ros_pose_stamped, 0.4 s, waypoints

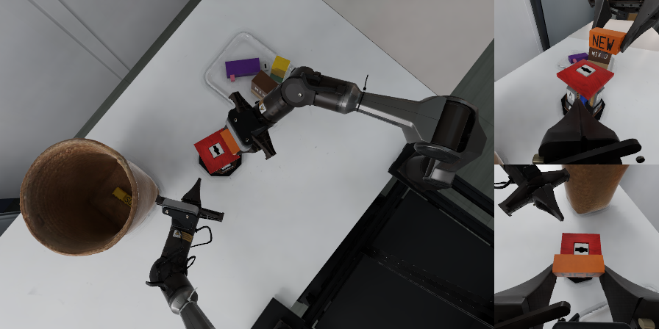R 431 -27 183, 22 62 -75, 94 -34 0, 60. L 436 111 137, 39 -84 -38, -91 -41 -3, 0. Camera 335 44 938, 5 -6 -100, -77 -64 0
right_pose: {position: {x: 0.4306, y: -0.0272, z: 0.1827}, orientation: {x: -0.766, y: -0.539, z: -0.286, w: 0.202}}
right_gripper: {position: 0.0598}
left_pose: {position: {x: 0.4358, y: 0.1110, z: 0.1370}, orientation: {x: 0.693, y: -0.459, z: 0.472, w: 0.293}}
left_gripper: {position: 0.0000}

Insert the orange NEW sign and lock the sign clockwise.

right_pose: {position: {x: 0.4457, y: -0.0001, z: 0.1946}, orientation: {x: -0.752, y: -0.527, z: -0.326, w: 0.225}}
right_gripper: {position: 0.0186}
left_pose: {position: {x: 0.4358, y: 0.1105, z: 0.1365}, orientation: {x: 0.694, y: -0.456, z: 0.472, w: 0.297}}
